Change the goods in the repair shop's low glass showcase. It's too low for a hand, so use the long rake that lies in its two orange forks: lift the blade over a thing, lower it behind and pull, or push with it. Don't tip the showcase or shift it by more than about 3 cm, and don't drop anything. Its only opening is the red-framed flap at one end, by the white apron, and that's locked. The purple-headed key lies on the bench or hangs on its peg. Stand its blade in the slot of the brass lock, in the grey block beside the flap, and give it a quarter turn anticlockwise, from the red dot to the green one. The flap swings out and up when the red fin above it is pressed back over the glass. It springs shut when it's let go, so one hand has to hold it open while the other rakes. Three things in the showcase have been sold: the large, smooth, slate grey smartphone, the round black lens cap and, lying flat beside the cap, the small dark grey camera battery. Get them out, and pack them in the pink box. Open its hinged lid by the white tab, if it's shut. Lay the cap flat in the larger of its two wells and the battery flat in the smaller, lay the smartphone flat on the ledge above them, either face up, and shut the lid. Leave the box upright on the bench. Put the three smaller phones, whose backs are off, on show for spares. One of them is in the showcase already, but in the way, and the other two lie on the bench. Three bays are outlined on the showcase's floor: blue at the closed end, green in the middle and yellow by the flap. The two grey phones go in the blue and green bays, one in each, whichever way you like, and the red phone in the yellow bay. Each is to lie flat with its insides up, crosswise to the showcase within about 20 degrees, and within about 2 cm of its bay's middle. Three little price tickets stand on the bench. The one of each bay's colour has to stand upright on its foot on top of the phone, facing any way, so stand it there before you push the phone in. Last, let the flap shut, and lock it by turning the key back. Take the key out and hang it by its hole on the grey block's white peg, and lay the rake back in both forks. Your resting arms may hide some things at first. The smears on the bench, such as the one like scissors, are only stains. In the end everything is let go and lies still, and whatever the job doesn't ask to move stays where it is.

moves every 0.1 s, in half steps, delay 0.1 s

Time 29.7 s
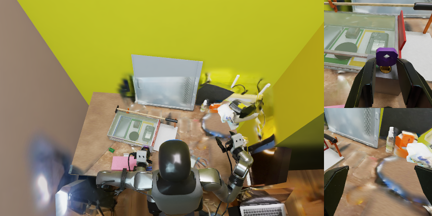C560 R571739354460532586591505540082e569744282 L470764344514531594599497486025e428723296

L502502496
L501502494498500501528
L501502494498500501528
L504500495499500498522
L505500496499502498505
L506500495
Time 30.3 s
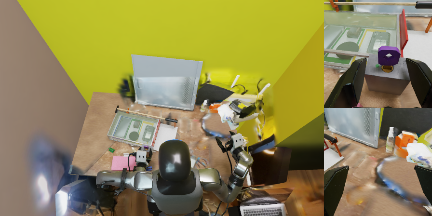C560 R571739354460532586591505540082e569744282 L470765344513532594599499487052e428723296

L506498495
L506498495
L506498495
L506496495
L506496495
L506496495
L506498495
L506496495
L505498496
L505498496
L505498496
L505498496
L505498496
L505498496
L505498496
L505498496
L505498496
L503498498
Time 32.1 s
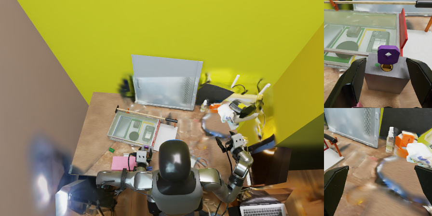C560 R571739354460532586591505540082e569744282 L470765343513532594599498487052e428723296

hold
hold
L498476471
L494450442
L487462452492500499500
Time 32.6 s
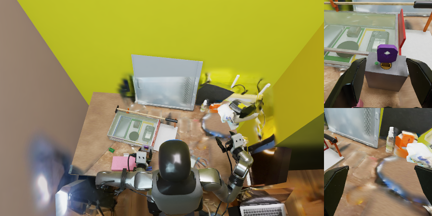C560 R571739354460532586591505540082e569744282 L469763340513533594599499486052e428721295

L486482481482500496500
L476506498473498498500
L470516497466494498500
L468518497466494498500
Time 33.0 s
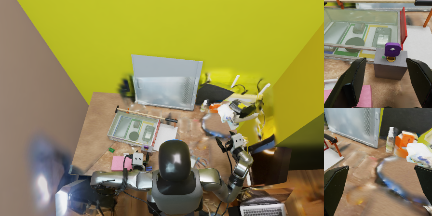C560 R571739354460532586591505540082e569744282 L466759337513542590599499486052e427710293

L469516498467494500500
L468518497467494500500
L469518498467494500500
L468518497467494500500
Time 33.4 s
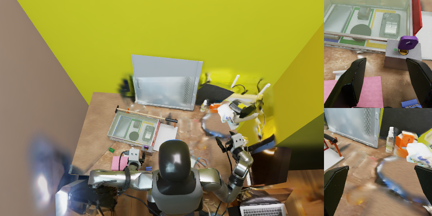C560 R571739354460532586591505540082e569744282 L461761337511556582599498488052e428701293

L466516498468494501500
L468518497466494501500
L466518498467494502500
L466516498468494501500
